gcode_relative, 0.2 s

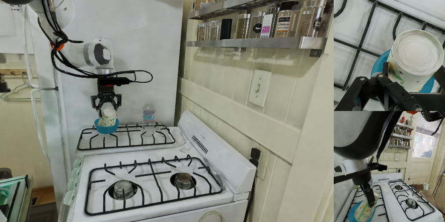R 418 346 140, 0 -21 -98, -98 -17 3, 67. Camera 260 -556 470, 44 84 -32, 89 -45 6

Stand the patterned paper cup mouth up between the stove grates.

G91 G1 X-0.3 Y0.1 Z-4.0 A-0.2 B0.2 C-0.1 S67.5
